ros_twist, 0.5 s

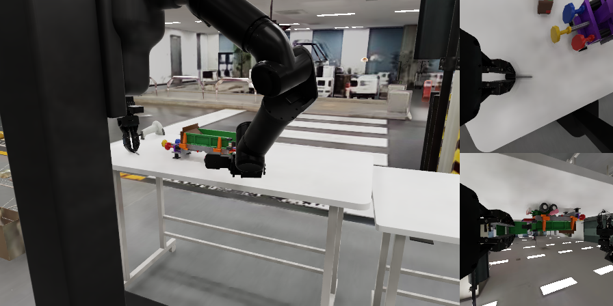R 349 -238 116, 93 36 1, 0 -3 100, 22. L 457 358 17, -7 -14 -99, -90 43 0, 15. Camera -728 -628 412, 89 37 -27, 39 -92 0

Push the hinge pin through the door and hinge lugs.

right_twist: {linear: {x: 0.000, y: 0.000, z: 0.000}, angular: {x: 0.00, y: 0.00, z: 0.00}}
right_gripper: {position: 0.000}
left_twist: {linear: {x: 0.000, y: 0.000, z: 0.050}, angular: {x: 0.00, y: 0.00, z: 0.00}}
left_gripper: {position: 0.000}
